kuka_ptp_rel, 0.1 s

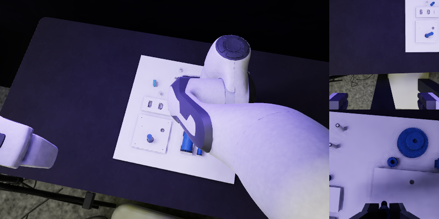R joints 11 35 2 -109 -1 145 51, 619 -115 93, 1 1 -100, 12 -99 -1, 11. L joints 0 -38 0 -159 0 120 45, 326 253 314, -1 -1 -100, 1 -100 1, 78. Camera 305 -50 807, 33 7 -94, 22 -98 0

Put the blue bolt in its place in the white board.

R: PTP_REL {A1 0.74, A2 -0.60, A3 0.22, A4 -1.11, A5 -0.50, A6 0.51, A7 0.05}
R: GRIP(0.0)
L: GRIP(78.0)
